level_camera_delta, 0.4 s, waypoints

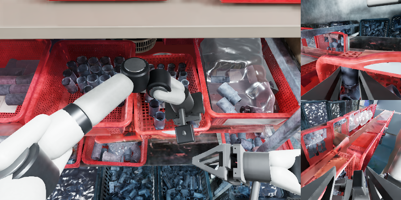R 116 464 160, -85 48 22, -51 -86 -9, 49. L 126 539 305, 42 91 -8, -91 42 1, 26. Camera 600, 0 81 58, 100 -1 0

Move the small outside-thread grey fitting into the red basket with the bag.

R500500500500500500501 L490439503515486493474
